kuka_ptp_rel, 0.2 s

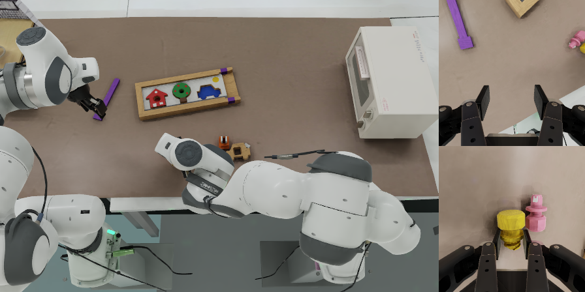R joints 129 28 -60 -132 15 161 -43, 250 118 27, 34 17 -93, 89 25 37, 33. L joints -4 -41 -5 -150 -11 110 32, 335 371 211, -1 -11 -99, -50 -86 10, 58. Camera -241 -13 1200, 42 0 -91, -1 -100 0

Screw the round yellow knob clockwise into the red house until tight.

R: PTP_REL {A1 3.99, A2 -2.28, A3 -4.81, A4 -0.56, A5 -0.94, A6 -1.42, A7 -0.12}
R: GRIP(0.0)
L: PTP_REL {A1 0.12, A2 1.49, A3 -1.02, A4 1.12, A5 -3.82, A6 -0.16, A7 -6.80}
L: GRIP(57.6)
